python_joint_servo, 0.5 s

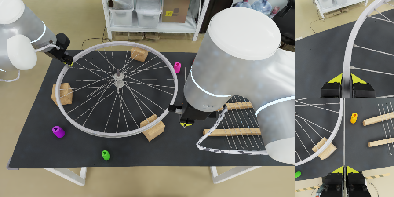R joints -14 -40 61 125 -62 0 95, 397 -129 219, 9 1 -100, -16 -99 -2, 4. L joints 3 -45 15 73 31 50 22, 797 388 84, 32 -13 -94, -39 -92 0, 14. Camera 150 15 722, 56 -4 -83, -1 -100 4
right.servo_j([-0.240, -0.706, 1.064, 2.186, -1.075, 0.000, 1.658])
right.gripper.move(0.004)
left.servo_j([0.057, -0.779, 0.265, 1.273, 0.540, 0.865, 0.388])
left.gripper.move(0.014)

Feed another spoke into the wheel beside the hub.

right.servo_j([-0.047, -0.874, 0.947, 2.089, -1.112, 0.007, 1.860])
right.gripper.move(0.000)
left.gripper.move(0.000)
